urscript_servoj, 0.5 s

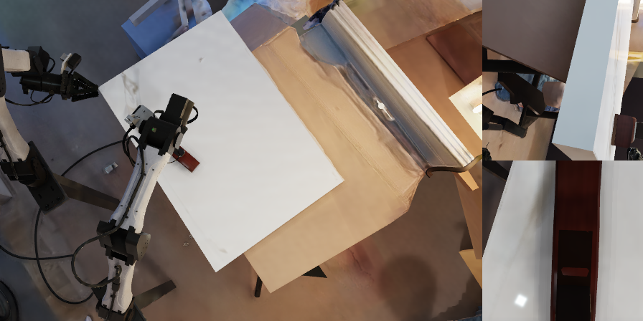R joints 35 134 137 -87 -19 -71, 353 82 141, -11 32 -94, 96 28 -2, 77. L joints 57 124 53 -42 71 25, 273 356 4, 73 -62 -29, 20 -21 96, 61. Camera 368 -275 1406, 10 14 -98, 82 -57 0
servoj([0.6027, 2.3360, 2.3883, -1.5223, -0.3257, -1.2392]) # right
rq_move(45) # right
servoj([1.0023, 2.1567, 0.9272, -0.7251, 1.2423, 0.4311]) # left
rq_move(90) # left

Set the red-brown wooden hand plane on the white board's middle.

rq_move(43) # right
servoj([1.1564, 2.1558, 1.0782, -1.2502, 1.1851, 0.7877]) # left
rq_move(87) # left
